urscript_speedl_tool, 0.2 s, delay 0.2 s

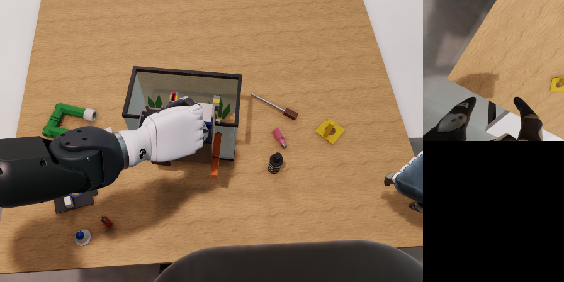R 349 693 241, 16 98 14, -64 0 76, 46, tips 11 88 175, 12 148 182, -3 97 122, -22 100 124, -41 101 123. L -39 601 347, 10 60 79, 99 -1 -11, 25, tips -10 97 175, -10 141 186, 4 98 123, 23 100 124, 41 103 123. Camera 886, 0 89 45, 100 0 0

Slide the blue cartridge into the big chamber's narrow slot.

speedl(in_tool([0.000, 0.000, 0.000, 0.00, 0.00, 0.00]), a=5) # right
rq_move(123) # right
set_thumb([0.000, 0.000, 0.000]) # right
set_index([0.000, 0.000, 0.000]) # right
set_middle([0.000, 0.000, 0.000]) # right
set_ring([0.000, 0.000, 0.000]) # right
set_little([0.000, 0.000, 0.000]) # right
speedl(in_tool([0.016, 0.001, -0.011, 0.00, -0.01, 0.00]), a=5) # left
rq_move(205) # left
set_thumb([0.000, 0.000, 0.000]) # left
set_index([0.000, 0.000, 0.000]) # left
set_middle([0.000, 0.000, 0.000]) # left
set_ring([0.000, 0.000, 0.000]) # left
set_little([0.000, 0.000, 0.000]) # left
